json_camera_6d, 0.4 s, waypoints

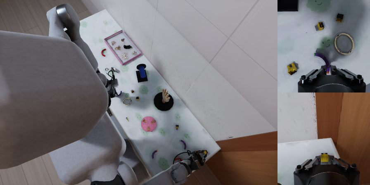R 444 396 1009, 77 -15 62, 44 83 -34, 18. L -162 26 1158, 25 32 91, 18 91 -37, 9. Camera 1105, 0 -38 -93
{"right": {"position": [0.444, 0.396, 1.009], "rotation": [0.469, -0.531, -0.706, 0.437, 0.834, -0.337], "gripper": 0.018}, "left": {"position": [-0.162, 0.026, 1.158], "rotation": [0.951, -0.258, -0.170, 0.181, 0.912, -0.368], "gripper": 0.009}}

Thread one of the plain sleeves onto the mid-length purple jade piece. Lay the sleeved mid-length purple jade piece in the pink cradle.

{"right": {"position": [0.446, 0.384, 0.976], "rotation": [0.462, -0.532, -0.709, 0.440, 0.832, -0.338], "gripper": 0.000}, "left": {"position": [-0.160, 0.014, 1.126], "rotation": [0.949, -0.265, -0.169, 0.188, 0.911, -0.368], "gripper": 0.000}}
